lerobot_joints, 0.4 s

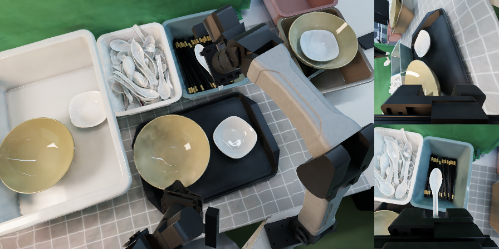R joints 16 119 116 -62 3 6, 441 -176 158, 41 7 -91, 18 -98 1, 11. L joints -69 82 43 -9 -18 48, 199 11 84, 51 -49 -71, -74 17 -65, 20. Camera 154 -12 766, 30 -7 -95, -26 -97 -1
{"right_j1.pos": 16.4, "right_j2.pos": 119.2, "right_j3.pos": 116.0, "right_j4.pos": -62.1, "right_j5.pos": 2.9, "right_j6.pos": 5.6, "right_grip.pos": 15, "left_j1.pos": -69.4, "left_j2.pos": 82.5, "left_j3.pos": 43.3, "left_j4.pos": -8.7, "left_j5.pos": -18.1, "left_j6.pos": 48.3, "left_grip.pos": 28}

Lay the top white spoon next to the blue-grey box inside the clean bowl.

{"right_j1.pos": 16.4, "right_j2.pos": 119.2, "right_j3.pos": 116.0, "right_j4.pos": -62.1, "right_j5.pos": 2.9, "right_j6.pos": 5.6, "right_grip.pos": 0, "left_j1.pos": -69.4, "left_j2.pos": 82.7, "left_j3.pos": 42.9, "left_j4.pos": -9.3, "left_j5.pos": -17.1, "left_j6.pos": 48.0, "left_grip.pos": 27}
